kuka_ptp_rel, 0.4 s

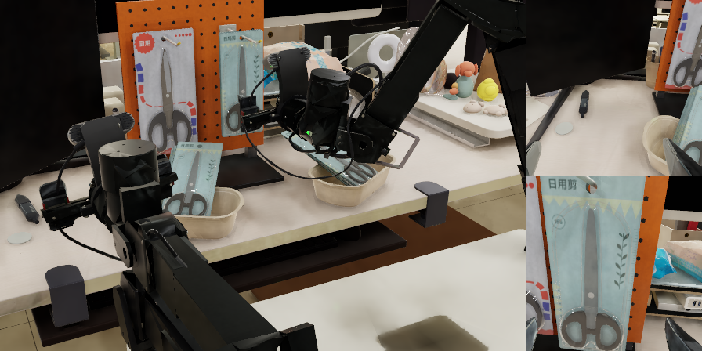R joints 49 110 49 69 47 -9, 404 -31 183, 100 4 7, 3 -100 5, 88. L joints 2 2 1 -2 1 -5, 246 304 155, 100 -1 -7, 0 -100 9, 89. Camera -582 487 517, 81 -42 -40, -46 -89 0

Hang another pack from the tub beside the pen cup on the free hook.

R: PTP_REL {A1 -4.86, A2 -13.84, A3 -5.04, A4 -26.11, A5 -12.66, A6 8.76}
R: GRIP(89.4)
